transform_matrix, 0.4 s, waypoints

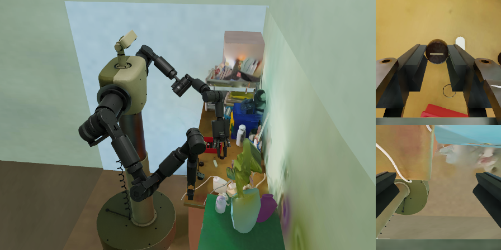R 394 -409 111, -2 2 -100, 0 -100 -2, 78. L 539 -66 60, 12 -43 -90, -97 -26 0, 23. Camera 472 -1314 1110, -9 82 -56, 99 10 0
right matrix: 1.000 0.003 -0.018 0.394 0.003 -1.000 0.020 -0.409 -0.018 -0.021 -1.000 0.111; gripper: 0.078
left matrix: 0.229 -0.966 0.118 0.539 -0.867 -0.258 -0.427 -0.066 0.443 -0.004 -0.896 0.060; gripper: 0.023

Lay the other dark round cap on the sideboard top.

left matrix: 0.222 -0.969 0.109 0.541 -0.875 -0.247 -0.416 -0.067 0.431 -0.003 -0.903 0.040; gripper: 0.019
